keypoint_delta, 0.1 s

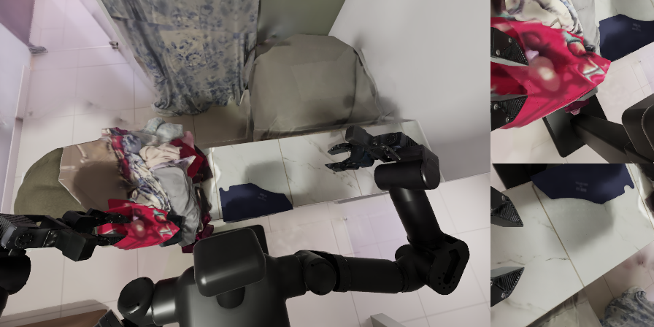R 368 749 246, -38 92 12, 31 0 95, 50. L -335 691 -6, 38 93 1, -28 13 -95, 37. Camera 973, 5 96 29, 100 -6 0

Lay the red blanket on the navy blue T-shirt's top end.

R500500500499500496501500504 L500504500501500504499501496
